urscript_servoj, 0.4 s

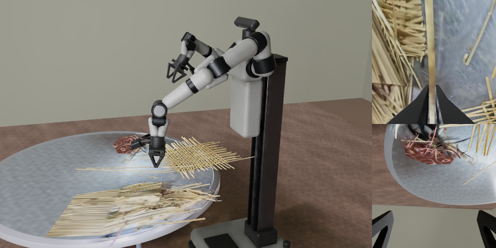R joints 52 78 112 -141 14 -69 -86, 280 -259 343, 56 -3 -83, 1 100 -2, 89. L joints -74 15 -99 -42 103 50 -4, 496 193 95, 7 -3 -100, -31 -95 1, 7. Camera 910 1703 847, -32 -88 -34, -94 34 0
servoj([0.9125, 1.3553, 1.9500, -2.4596, 0.2459, -1.1960, -1.4983]) # right
rq_move(2) # right
servoj([-1.2924, 0.2577, -1.7306, -0.7417, 1.8048, 0.8758, -0.0699]) # left
rq_move(235) # left

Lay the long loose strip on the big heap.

rq_move(3) # right
servoj([-1.2773, 0.2980, -1.7189, -0.7212, 1.8639, 0.8480, 0.0306]) # left
rq_move(250) # left
